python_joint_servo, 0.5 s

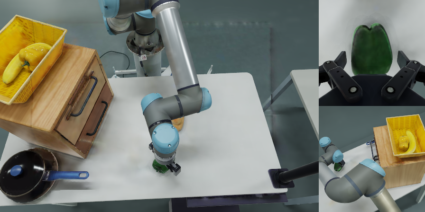R joints 135 -131 -76 -63 90 244, 611 421 41, 0 0 -100, 34 94 0, 88. Camera 787 497 887, -42 -22 -88, -45 89 -1
arm.servo_j([2.354, -2.284, -1.322, -1.099, 1.574, 4.267])
arm.gripper.move(0.088)

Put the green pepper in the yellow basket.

arm.servo_j([2.354, -2.297, -1.331, -1.078, 1.575, 4.277])
arm.gripper.move(0.048)
